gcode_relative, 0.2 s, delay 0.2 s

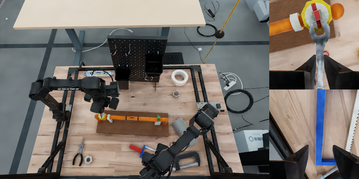R -286 -130 49, 1 -2 -100, 93 -38 1, 37. L 24 170 163, 0 1 -100, 30 95 1, 11. Camera -314 -31 1029, 45 2 -89, 0 -100 -3

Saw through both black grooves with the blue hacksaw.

T1 G91 G1 X0.0 Y-0.2 Z-6.4 A0.0 B0.0 C0.0 S35.9
T2 G91 G1 X0.2 Y0.1 Z4.7 A0.0 B0.0 C0.0 S0.0
